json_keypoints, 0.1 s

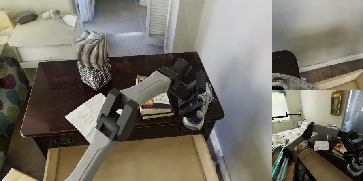R 524 -265 100, 18 -77 -62, -98 -22 0, 74. Camera -102 -276 860, 62 26 -74, 39 -92 0
{"arm": {"points": [503.2, -172.9, 174.6, 570.1, -254.3, 100.4, 478.4, -275.1, 100.1]}}

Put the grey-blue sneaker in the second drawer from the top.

{"arm": {"points": [505.2, -179.7, 171.3, 572.0, -261.8, 97.8, 480.2, -282.0, 97.1]}}
